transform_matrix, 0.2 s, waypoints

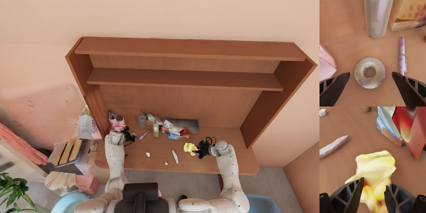R 481 -340 36, 38 59 -71, 84 -54 0, 26. L 619 145 34, 58 -35 -74, -50 -87 1, 72. Camera -119 -59 1170, 68 -2 -73, -2 -100 1
right matrix: 0.378 0.844 0.380 0.481 0.601 -0.536 0.593 -0.340 0.704 0.004 -0.710 0.036; gripper: 0.026
left matrix: 0.645 -0.501 0.577 0.619 -0.362 -0.865 -0.347 0.145 0.674 0.015 -0.739 0.034; gripper: 0.072

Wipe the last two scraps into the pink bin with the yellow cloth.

right matrix: 0.441 0.789 0.427 0.469 0.567 -0.614 0.549 -0.331 0.696 0.000 -0.718 0.031; gripper: 0.000
left matrix: 0.612 -0.559 0.559 0.602 -0.403 -0.829 -0.388 0.156 0.680 0.012 -0.733 0.055; gripper: 0.063
